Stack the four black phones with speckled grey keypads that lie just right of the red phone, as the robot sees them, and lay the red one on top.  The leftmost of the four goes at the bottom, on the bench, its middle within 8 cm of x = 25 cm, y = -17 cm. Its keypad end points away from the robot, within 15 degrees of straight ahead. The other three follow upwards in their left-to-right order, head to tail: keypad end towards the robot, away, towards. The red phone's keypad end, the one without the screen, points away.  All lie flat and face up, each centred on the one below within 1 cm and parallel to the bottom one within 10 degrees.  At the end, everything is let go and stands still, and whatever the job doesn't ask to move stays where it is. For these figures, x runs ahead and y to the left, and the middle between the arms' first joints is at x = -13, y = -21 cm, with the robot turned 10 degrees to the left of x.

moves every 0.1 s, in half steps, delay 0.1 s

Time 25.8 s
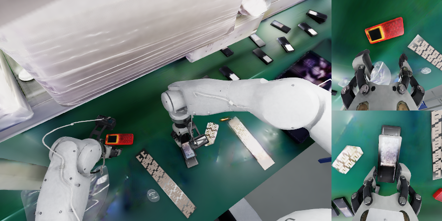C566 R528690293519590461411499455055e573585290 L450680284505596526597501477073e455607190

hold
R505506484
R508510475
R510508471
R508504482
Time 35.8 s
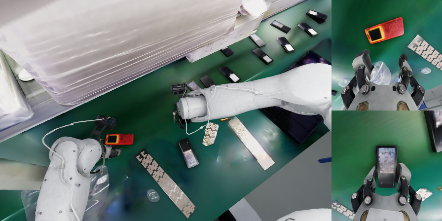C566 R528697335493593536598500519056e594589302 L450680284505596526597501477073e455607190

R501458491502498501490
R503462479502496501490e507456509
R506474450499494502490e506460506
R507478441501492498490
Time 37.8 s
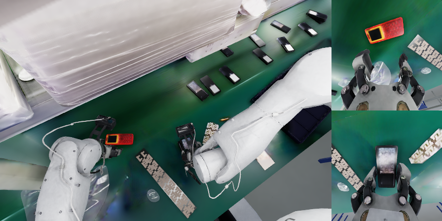C566 R534687284488593535594500534056e586575299 L450680284505596526597501477073e455607190

R500500484499496502490e476476486
R502498489
R503500488
R503500488
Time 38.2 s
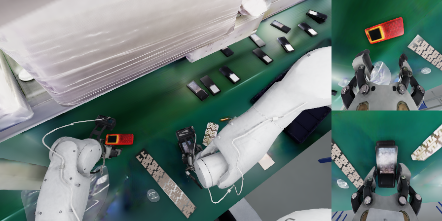C566 R534687281487593534594501535056e583572297 L450680284505596526597501477073e455607190

R503500488500498500490e484486488
R502500485e480484486
R502498492
hold
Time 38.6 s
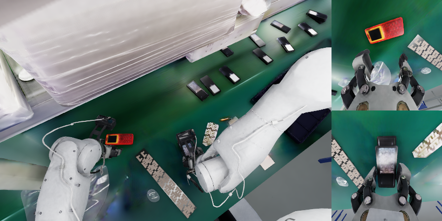C566 R534687278486593534593501536056e581571296 L450680284505596526597501477073e455607190

hold
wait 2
R496506511
R492510521
R493510524500498500490
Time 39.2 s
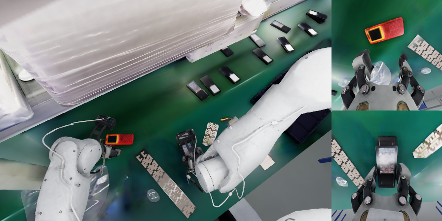C566 R533688280486593534593501537056e580571296 L450680284505596526597501477073e455607190

R497508517
R500506512e491494495
R499506509e491494492
R497506510
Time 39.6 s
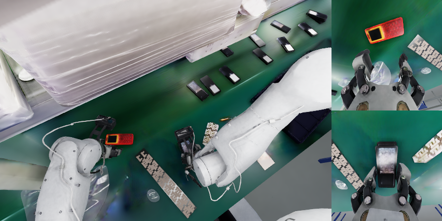C566 R533689282486593533593501537056e580571296 L450680284505596526597501477073e455607190

R496506511
R497508510
R500510504
R500510500
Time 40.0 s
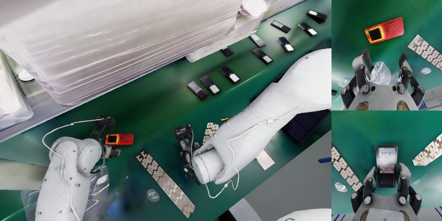C566 R532690284486593534593501537056e580571295 L450680284505596526597501477073e455607190

R501506498500500500517
R501504498500500500517
R500502500500500500515e491496495
Re491496495
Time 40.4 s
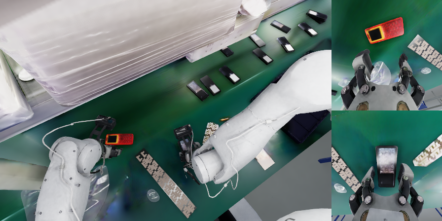C566 R532691284486593534593501537071e579571295 L450680284505596526597501477073e455607190

hold
hold
hold
R500482500
R500464500
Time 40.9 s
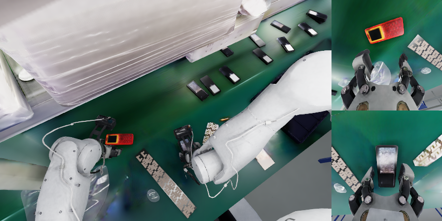C566 R532690284486593534593500537071e579570295 L450680284505596526597501477073e455607190

R501472514500496500500
R504490528500494500500
R514500552501494498500
R515498569500494500500
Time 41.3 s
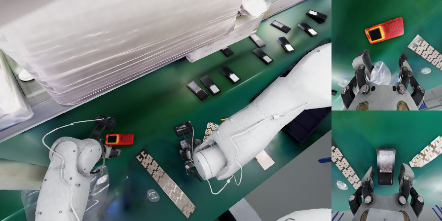C566 R533687288485593532591501541071e582566296 L450680284505596526597501477073e455607190

R516498579502496501500
R517498577502496501500
R517498575501494498500
R516498576501496498500
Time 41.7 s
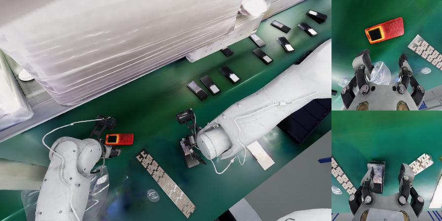C566 R536687303483593532589500546071e588563299 L450680284505596526597501477073e455607190

R514498575502496501500
R516498576502494501500
R517498575
R517496577502496501500e530502513
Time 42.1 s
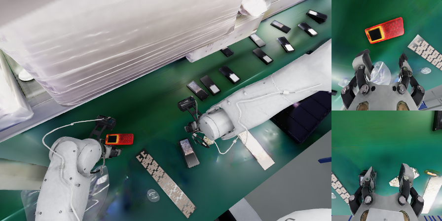C566 R538687318482593531587500549071e592561300 L450680284505596526597501477073e455607190

R516498576500494500500e530506513
R518500573500496500500
R517502570500494500500
R518502573500494500500
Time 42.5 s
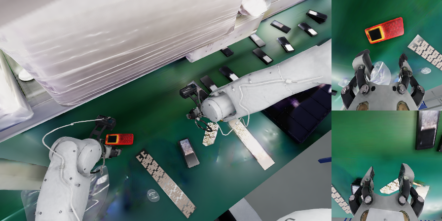C566 R541687332480593530584501554071e596562302 L450680284505596526597501477073e455607190

R518500576501496498500
R518502573501496498500
R518504573500494500500e517524510
R519506571500494500500e519528511
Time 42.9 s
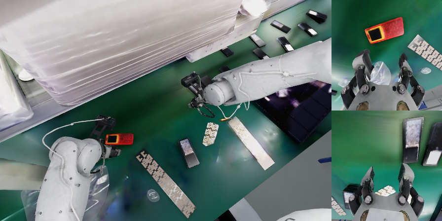C566 R544687347479593530581500558071e597564303 L450680284505596526597501477073e455607190

R517508566500496500500
R513508556
R514508548500496500500
R510508538
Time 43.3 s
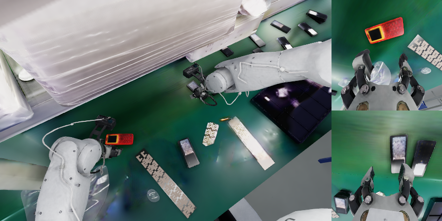C566 R546688358477593529579501561071e599569304 L450680284505596526597501477073e455607190

R510508531
R506506517
R505506512500496500500
R503508511
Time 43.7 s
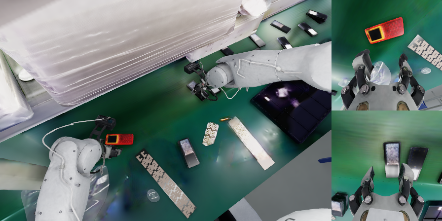C566 R547688363477593529578501562071e599572304 L450680284505596526597501477073e455607190

R506510513
R506510510500498500500
R504508509
R504508509499498497500
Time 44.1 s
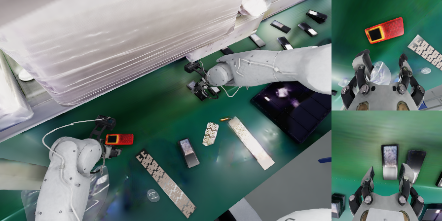C566 R548690366476593529578501563071e598575304 L450680284505596526597501477073e455607190

R502508508
R501506503
R498504499e508506502
hold
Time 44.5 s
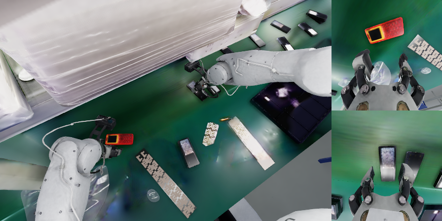C566 R548690367477593529577499564071e598576304 L450680284505596526597501477073e455607190

hold
hold
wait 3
R503512502499498502500
R505520503
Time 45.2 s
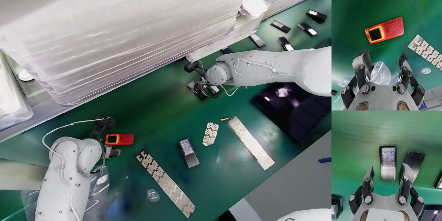C566 R548691367476593528577500564071e599578304 L450680284505596526597501477073e455607190

R507522504
R503518502
R501514503500498500500
R498512499
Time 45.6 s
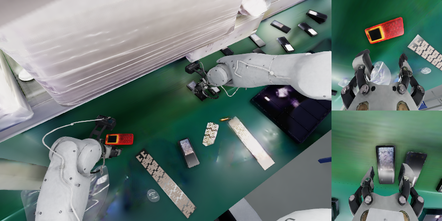C566 R550695368476593528577501564071e599581304 L450680284505596526597501477073e455607190

R498510499
R498512499
R496512500
R497508498
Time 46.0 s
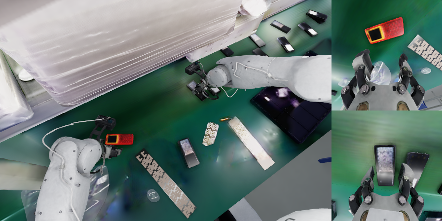C566 R550697368476593528577500564071e599583304 L450680284505596526597501477073e455607190

R495504497500498500460
R497500498500498500460
R497500498500498500460
R498500499500500500460
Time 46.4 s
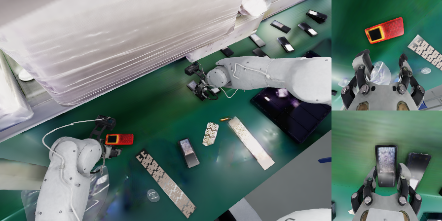C566 R549698368476593527576501565055e598584304 L450680284505596526597501477073e455607190

R498500499500500500460
R498500499500500500460
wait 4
R500482500 L501502503500486500500
R500464500 L500504504500474500500
